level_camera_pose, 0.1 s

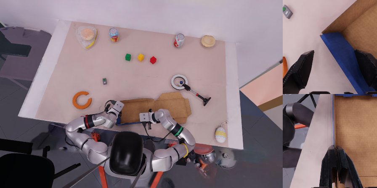R 20 1017 211, -64 76 -7, -11 -1 99, 3. L -150 1019 297, 1 76 65, 83 36 -44, 69. Camera 1057, 1 93 36, 100 -2 0
R505754303436576493489499599003 L462755324501576565583536456069

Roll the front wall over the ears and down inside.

R505754303436576493489499599000 L463755323501573568591528469060
